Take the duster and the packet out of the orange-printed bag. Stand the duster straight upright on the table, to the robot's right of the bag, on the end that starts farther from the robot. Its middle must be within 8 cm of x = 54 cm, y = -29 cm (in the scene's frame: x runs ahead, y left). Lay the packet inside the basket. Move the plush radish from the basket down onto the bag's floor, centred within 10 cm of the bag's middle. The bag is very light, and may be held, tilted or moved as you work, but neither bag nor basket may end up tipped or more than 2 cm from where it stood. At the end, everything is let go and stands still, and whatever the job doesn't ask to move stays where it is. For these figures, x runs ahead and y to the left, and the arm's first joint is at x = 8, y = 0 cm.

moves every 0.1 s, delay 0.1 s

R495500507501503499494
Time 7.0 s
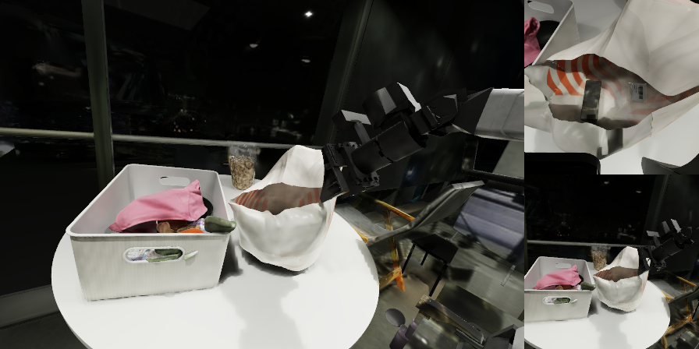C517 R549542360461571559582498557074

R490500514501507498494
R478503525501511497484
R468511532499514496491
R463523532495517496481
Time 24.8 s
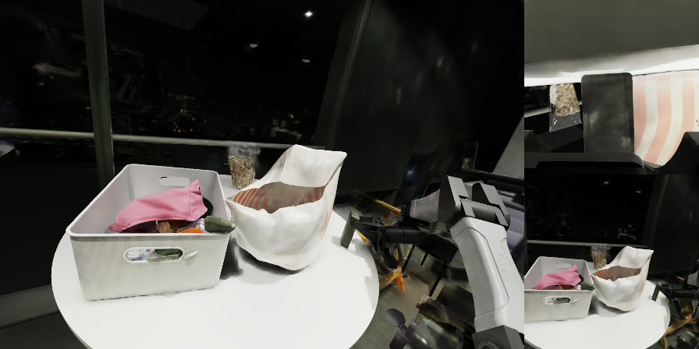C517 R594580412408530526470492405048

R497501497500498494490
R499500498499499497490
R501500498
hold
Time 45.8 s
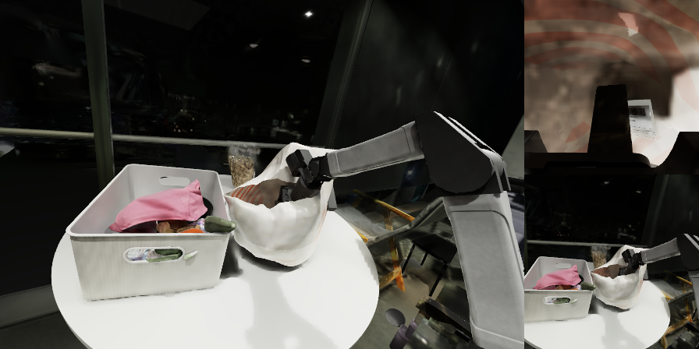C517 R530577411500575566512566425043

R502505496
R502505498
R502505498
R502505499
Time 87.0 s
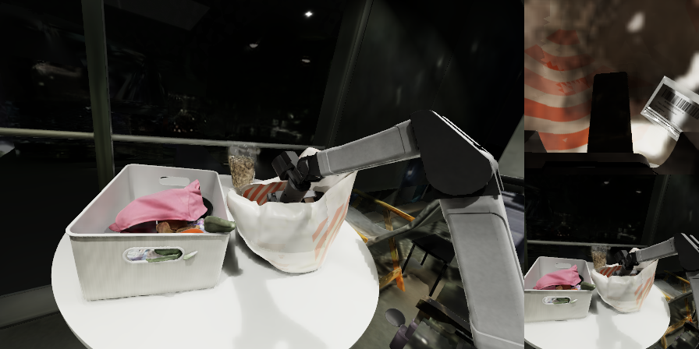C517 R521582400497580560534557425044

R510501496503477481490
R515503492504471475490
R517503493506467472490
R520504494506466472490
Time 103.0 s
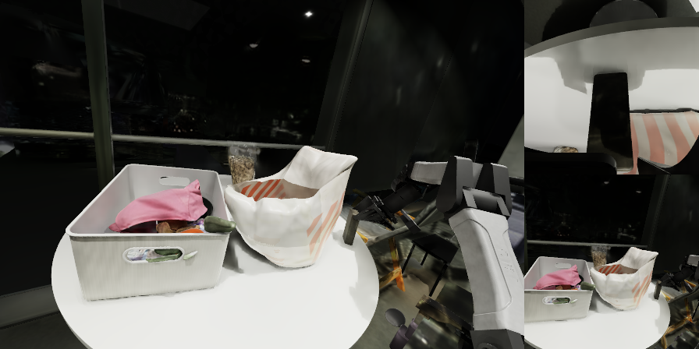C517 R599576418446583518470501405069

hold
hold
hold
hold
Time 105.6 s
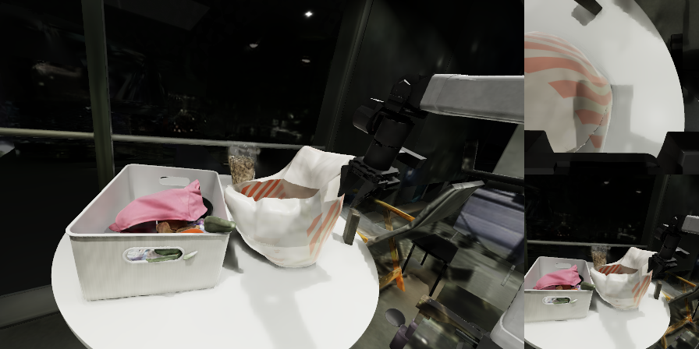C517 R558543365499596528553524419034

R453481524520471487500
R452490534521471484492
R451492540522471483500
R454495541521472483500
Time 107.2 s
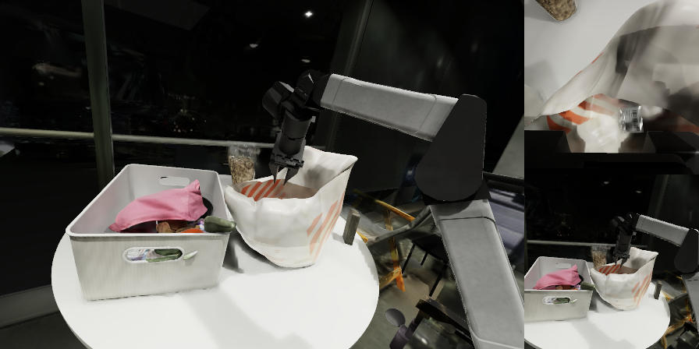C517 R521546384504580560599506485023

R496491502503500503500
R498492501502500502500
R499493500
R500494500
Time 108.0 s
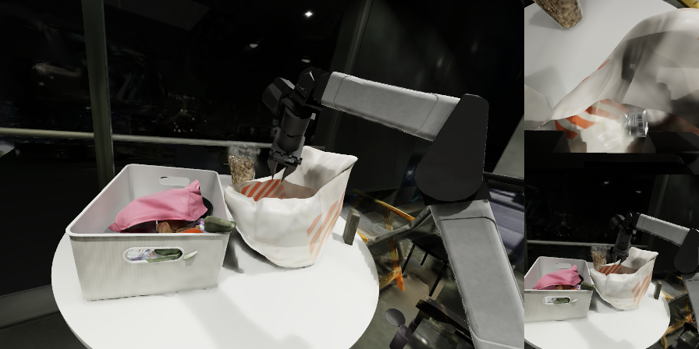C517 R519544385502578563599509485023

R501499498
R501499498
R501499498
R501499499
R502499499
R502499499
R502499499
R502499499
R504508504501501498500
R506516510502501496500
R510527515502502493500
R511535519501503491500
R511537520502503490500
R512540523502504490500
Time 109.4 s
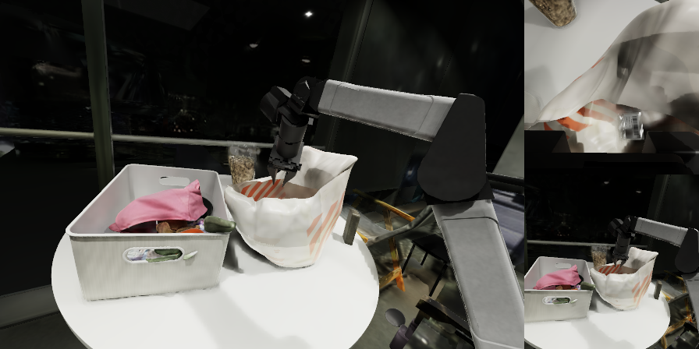C517 R521548386507577564599504484023

R512548522500505489500
R512552520498506489500
R510558515496507490500
R510563509494509491500
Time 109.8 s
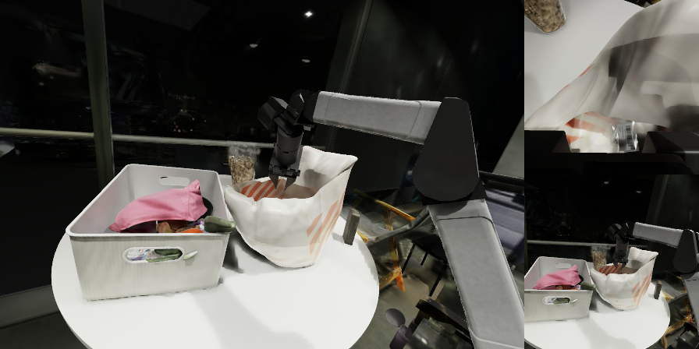C517 R524554391514574565598498480023

R508564500491510494500
R506563494489511497500
R504561489485509500500
R503561485481507502500
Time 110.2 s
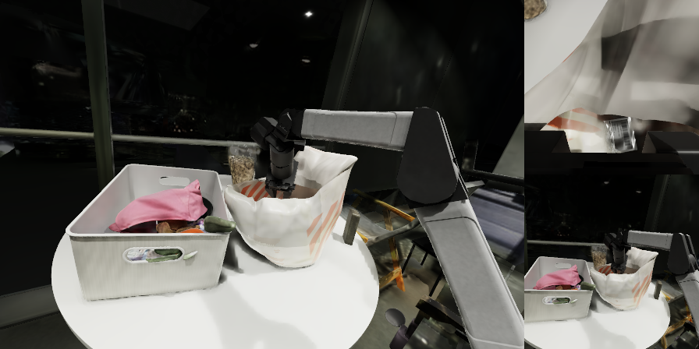C517 R525564391521576561596494474023

R503561485478504504507
R503562485477502504507
R504560490479500504519
R505559493481498505516
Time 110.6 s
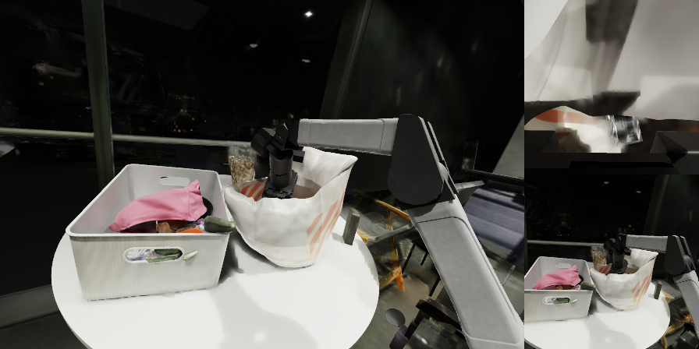C517 R525572390519583552595497470034

R506556499486496504522
R505553506491494504512
R505548511496493504518
R504544513499493504508
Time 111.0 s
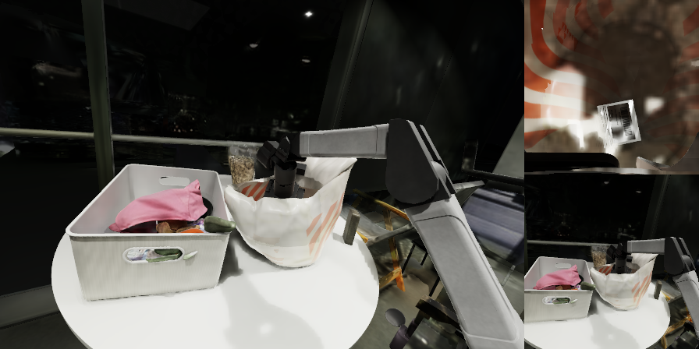C517 R528582390516588544596496472063

R506539511501495504510
R506532511503497504500
R507527507503498504500
R508520505503499504500
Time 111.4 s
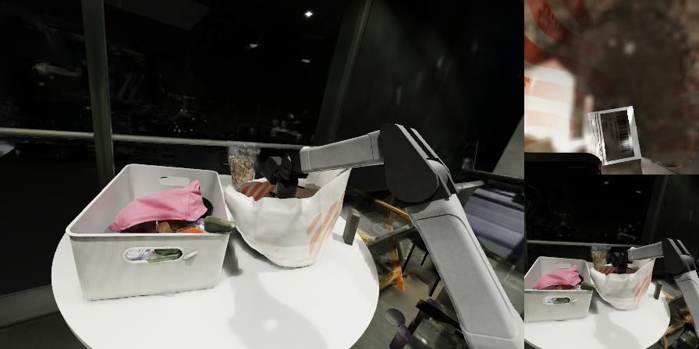C517 R532593392516588545597496475073

R504511505502499504500
R501503506502499505500
R498500506502499505500
R499501503501499504500
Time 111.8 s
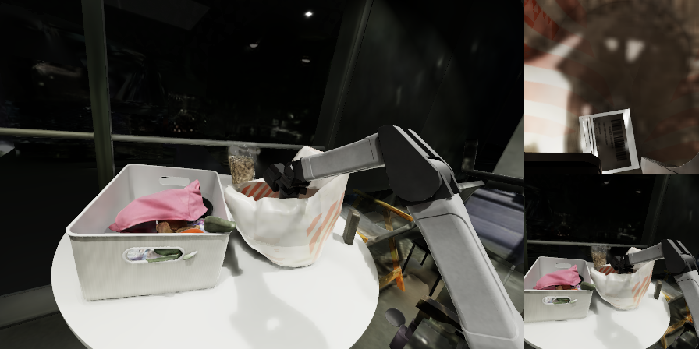C517 R534596392515587546597497474073

R500503501500499503500
R501505499
R501505498
R500503499
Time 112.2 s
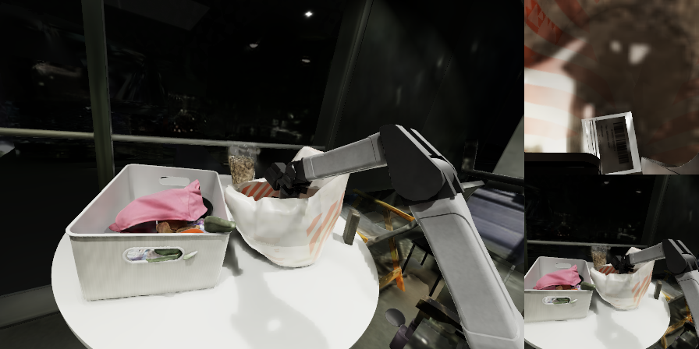C517 R534596393513587547597499475073

hold
R498499500
hold
hold
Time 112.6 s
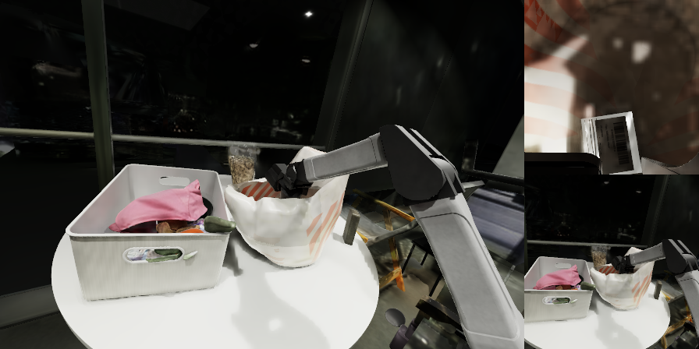C517 R533597393512588547597500475073

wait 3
R502502499500502500500
R504503498501504500500
R503504499501503500500
R502502500501503500500
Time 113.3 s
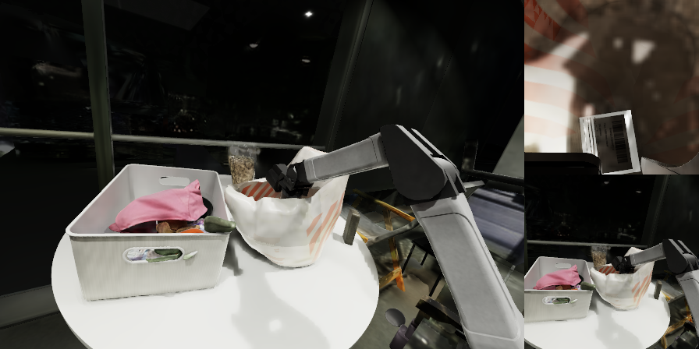C517 R534598392512588546597500475073

R500502503502503501500
R499504504502503501500
R500507503501504500500
R500509503500504500500
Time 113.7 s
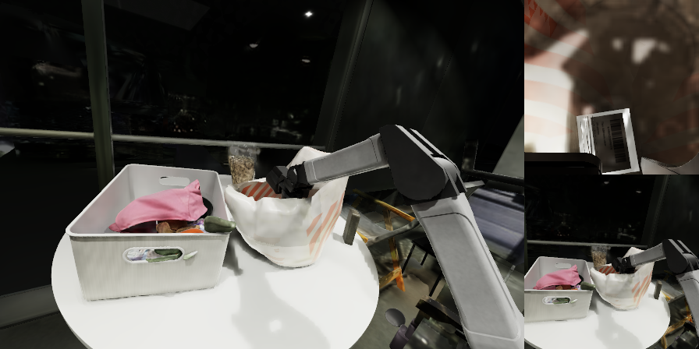C517 R534598392512588546597500475073

R501509502500504500500
R501509502500503499500
R501508502
R501509502
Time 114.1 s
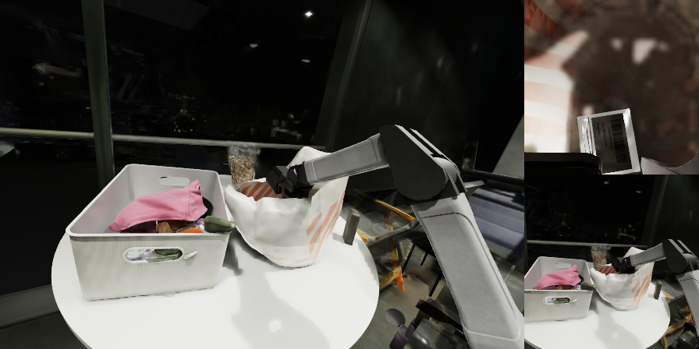C517 R534598392512588546596501474073

R501509502
R501509502
R501508502
R501508502
R501508502
R501507502
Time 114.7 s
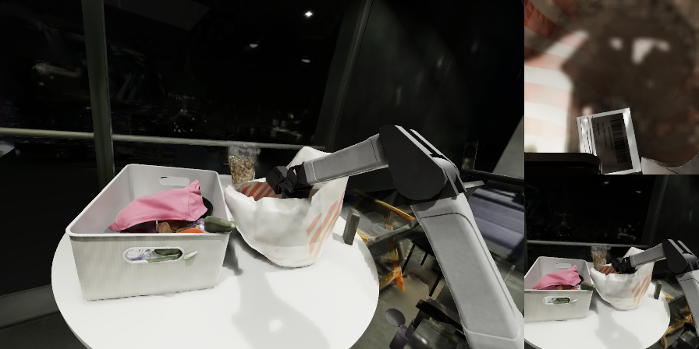C517 R534599392512588546596501472073

R501503502
R500498502
R500497502
R499498501
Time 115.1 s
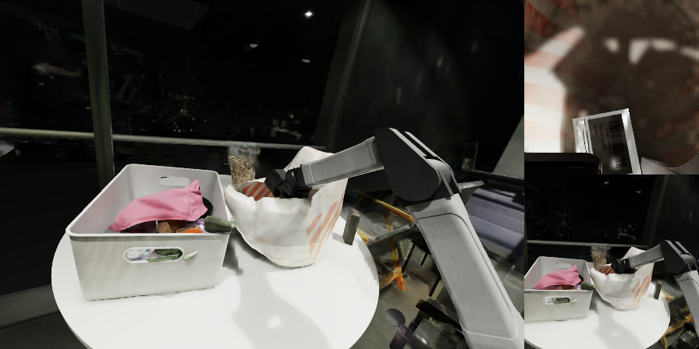C517 R534601392514588546596500472073

hold
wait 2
R500499500500500500495
R500499500500500500495
R500499500500500500490
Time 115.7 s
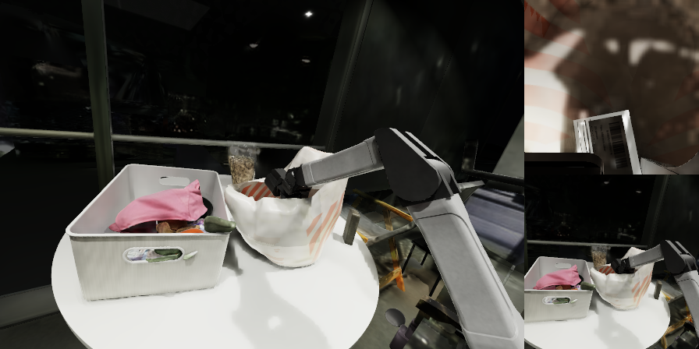C517 R534600393514588546596500471069

R500500500500500500490
R500500500500500500495
R500500499500500500490
R500500500500500500495
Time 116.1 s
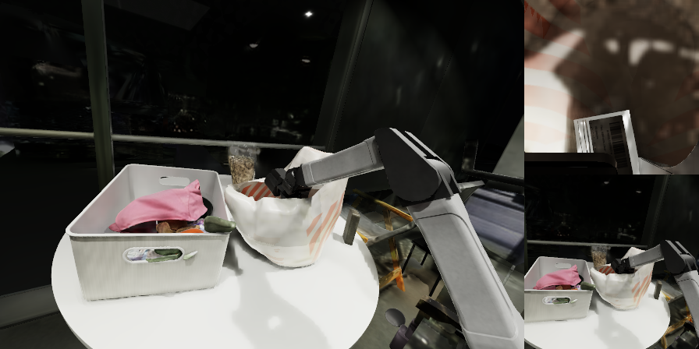C517 R534600393514588546596500471063

R500500500500500500495
R501500500500500500495
R500500500500500500505
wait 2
R499497499499499500500
R497494498499497499500
R495491498498496499500
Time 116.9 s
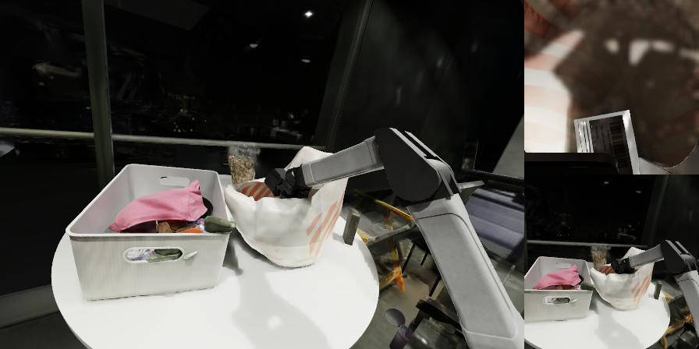C517 R534600393514587546596500471063

R495490497497495498500
R495490493494494498500
R495491489492492497500
R493493483489492497500
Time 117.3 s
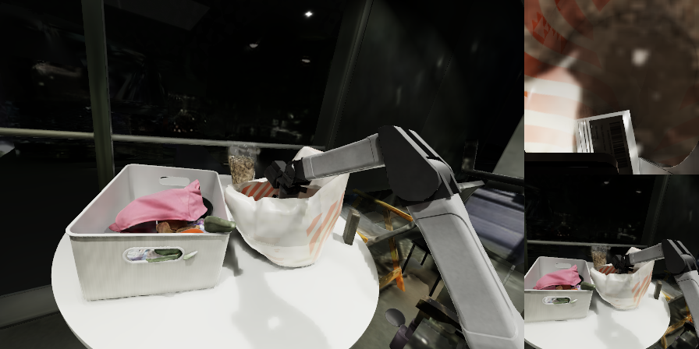C517 R532595396512586549596503473063

R492494479487492497500
R491495473485495498500
R492494470484497498500
R493496470486499498500
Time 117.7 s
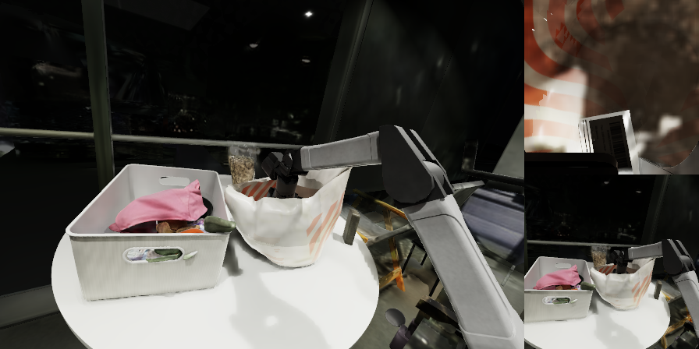C517 R529589396511588547597501476063

R494497472488500499500
R497502474490500499500
R499506478490500499500
R500507482491500499500
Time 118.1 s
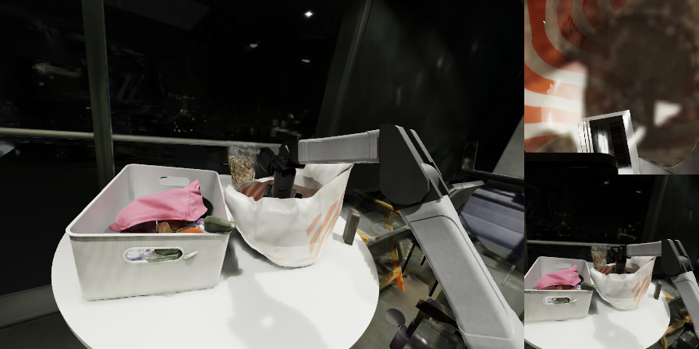C517 R527586393512589543597499475063

R500506485492499500500
R499506486493499500500
R499506486493499500500
R499506488494499500500
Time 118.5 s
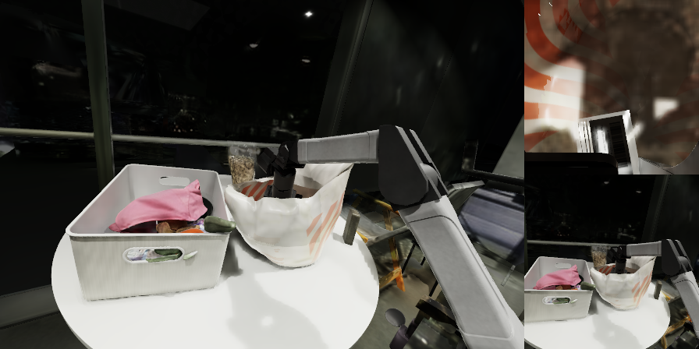C517 R527586391512591540597498475063

R499505492496499500500
R498502496
R498500499
hold
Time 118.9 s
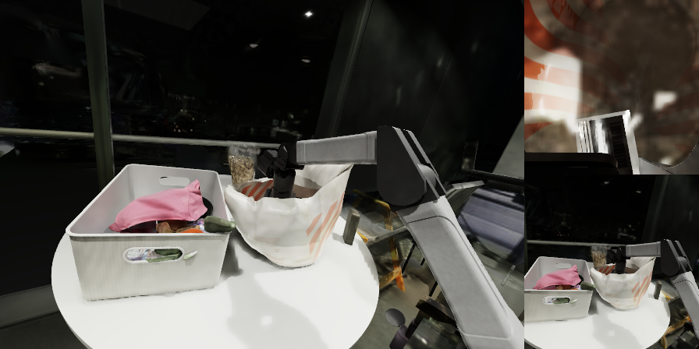C517 R527588389512592536597497476063

hold
R500499502
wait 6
R502493498501503497500
R503486494502507494500
R505479496506506491500
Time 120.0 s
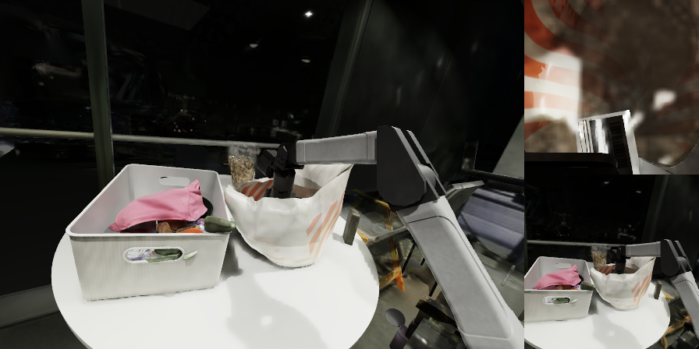C517 R526587388512592536597497475063

R508476498509505488500
R513476502513502485500
R516472508517500484500
R515467514519498484500
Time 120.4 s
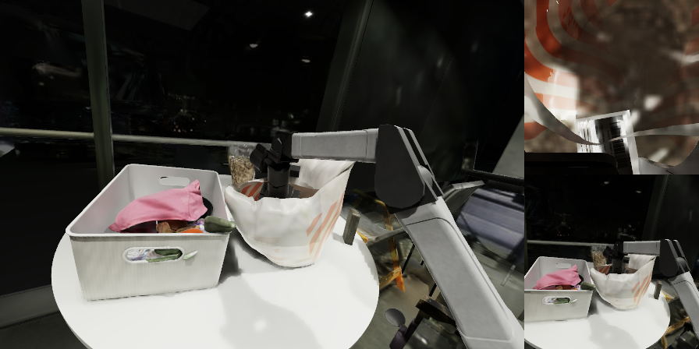C517 R525582388520588543596492473063

R513462517520496486500
R508457519517493489500
R503453520515490493500
R497448514510489499500
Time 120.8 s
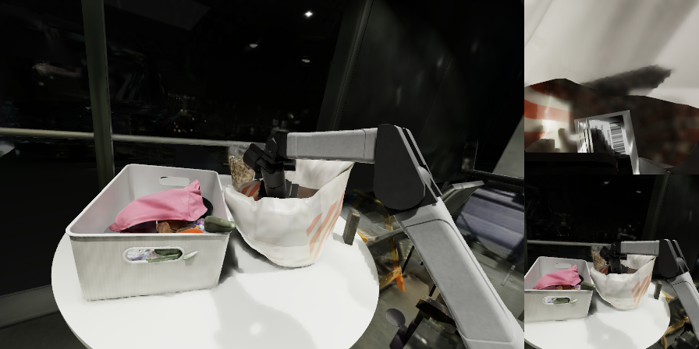C517 R527579390529579553595481476063

R491446508506488505500
R487445499503490509500
R486448488499491512500
R485450481497492514500
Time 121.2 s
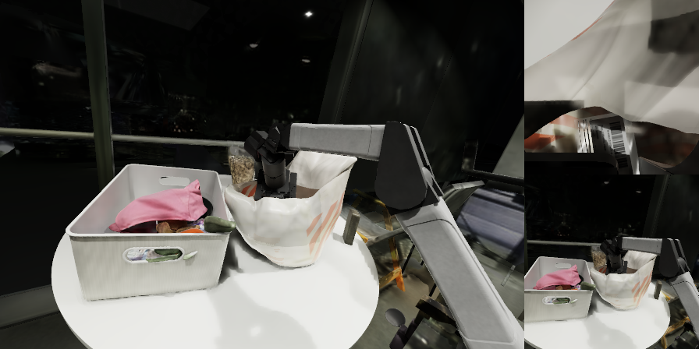C517 R524571393522578558597484483063

R485451475496492514500
R477445478500488515500
R469439482504484516500
R458436482508473514500
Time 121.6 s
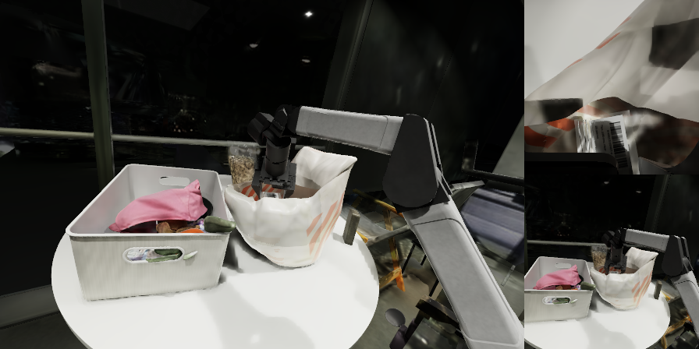C517 R517562389509582557599496491063

R450435482511463512500
R445445475511453509500
R442454471511447507500
R444467465509445506500
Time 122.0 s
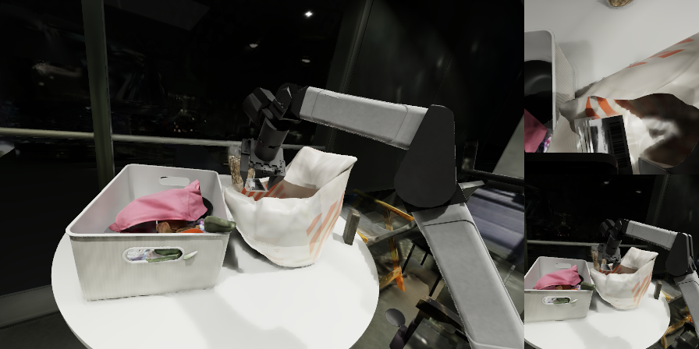C517 R503551382482579558597504524063

R447479459508444505500
R447490454504449507500
R445495450501453509500
R440494449493466515500
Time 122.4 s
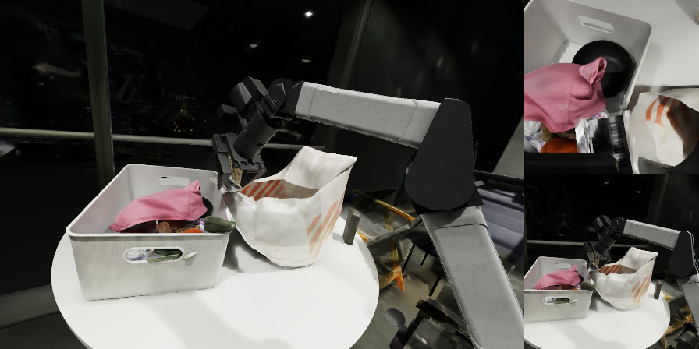C517 R487550369454578543574506567063

R436498450486477517500
R435503455480487518500
R437509458476493517500
R447509462476496514500
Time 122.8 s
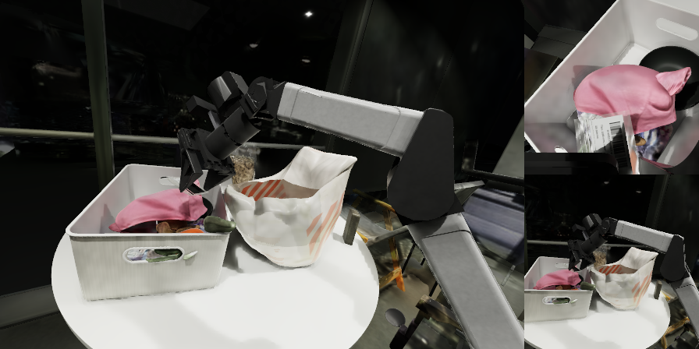C517 R468550354435573520553525581063

R453504467478497513500
R463499474483498512500
R473497479486498509500
R483495487491499506500
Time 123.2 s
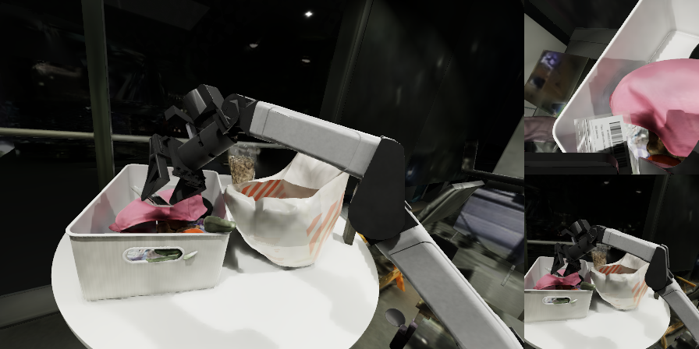C517 R455554345427569504548546575063

R489495494495499505500
R497498495497500502500
R500500496
R500499497
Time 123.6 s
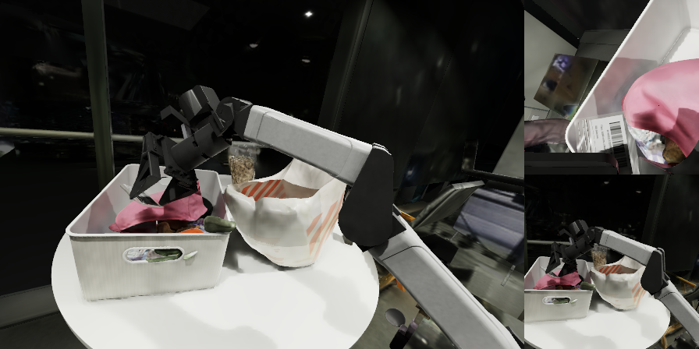C517 R451555343425566501546552572063

R499491498
R498489498500499503500
R499488499501499503500
R499488499501499503500
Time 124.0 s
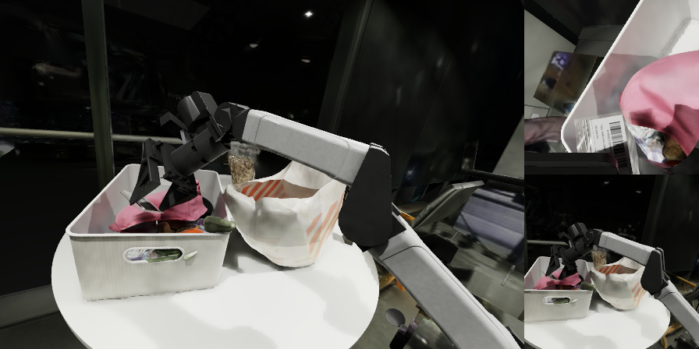C517 R452556343426567500547552571063

R499489500
R500490500
R501490500
R501491500
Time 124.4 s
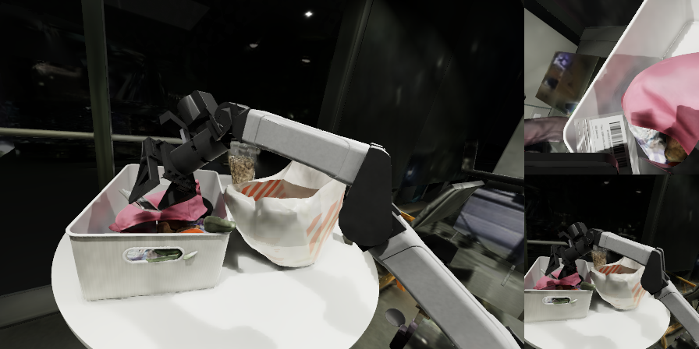C517 R451555343425566499546553572063

R501494500
hold
R500503500
R500505500
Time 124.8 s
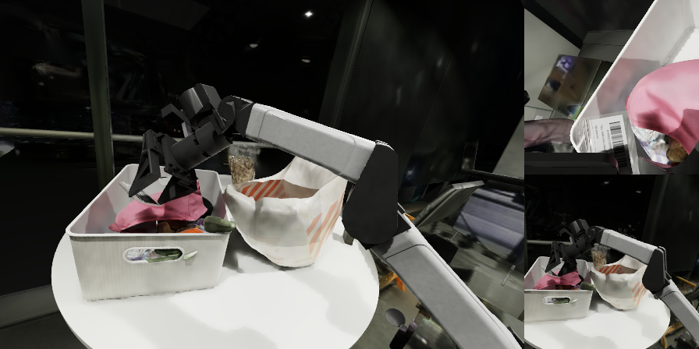C517 R451552343423564500544553572063

R501506500
R501506500
R501506500
R500504500
R500503500
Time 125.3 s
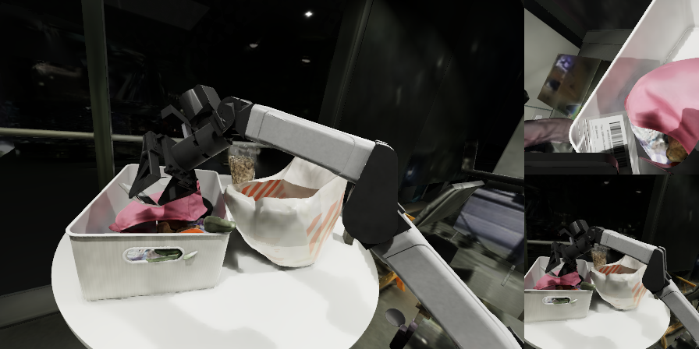C517 R451553342424565500545553572063

R500502500
R500502500
R495509498499499500500
R490516496498498501500
R485526493497495501500
R481536491496494501500
R480543491494492501500
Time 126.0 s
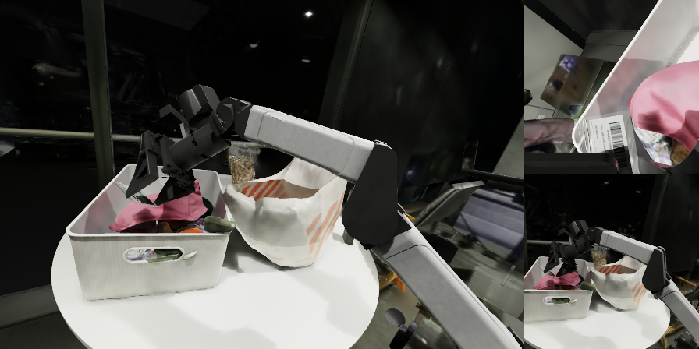C517 R450553341422563498542554573063

R480549492493491501500
R481544494493492502500
R482534496494492504500
R483525498494496505500
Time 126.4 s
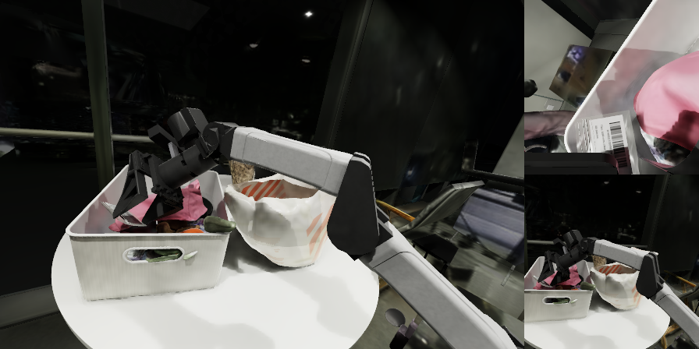C517 R445564338422562488536560572063

R485522500495500504500
R494528500494505498500
R501536500493509492500
R507532502495514487500
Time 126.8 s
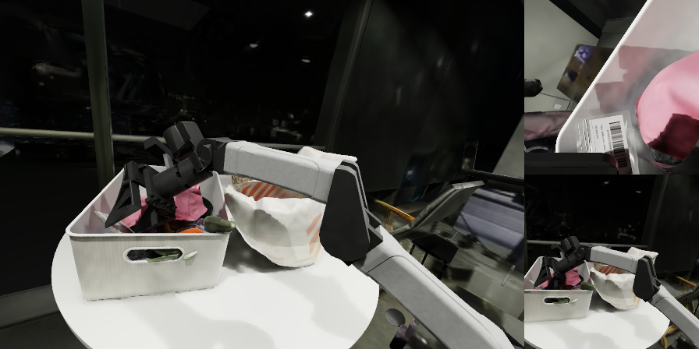C517 R443570337422560484535564569063

R507519506499518487500
R506514511503520487500
R507515513505522485500
R505514513506520487500
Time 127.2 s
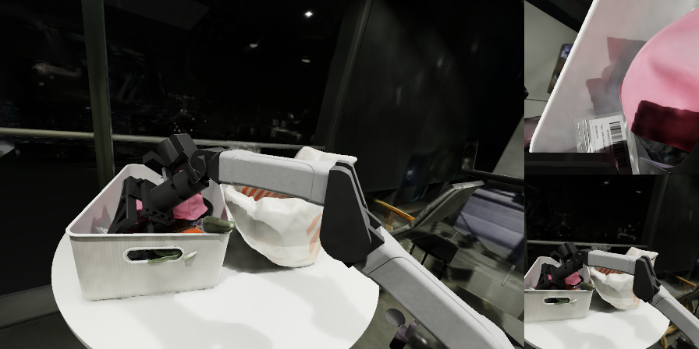C517 R443576337425566490546562563063

R504513512506518489500
R506514510504514491500
R507515509502511492500
R508514507501509492500
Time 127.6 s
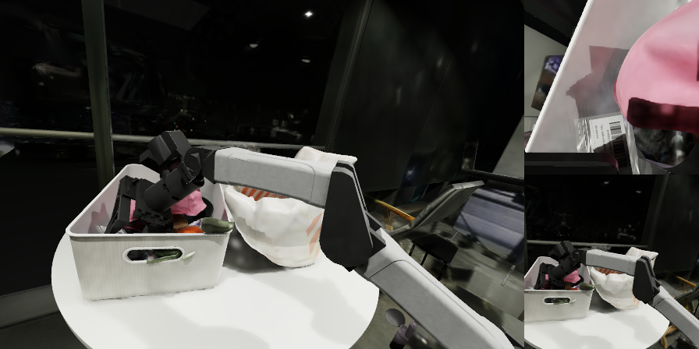C517 R442576338428569502555556562063

R508513507500507493500
R508513506500507493500
R508512506500506493500
R508512505499505494500
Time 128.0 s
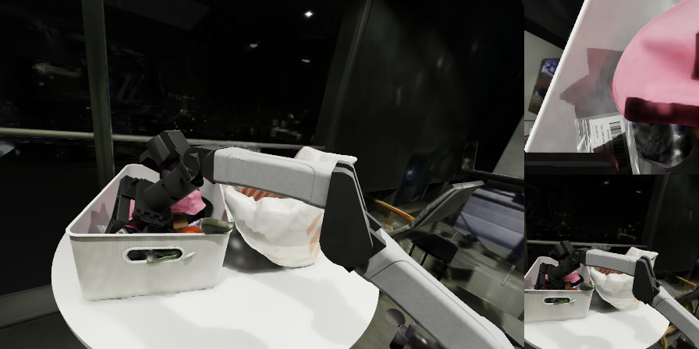C517 R442576339429570505558555560063

R507513504499504495500
R506516503499502495500
R505515501499501496500
R503514500499500497500
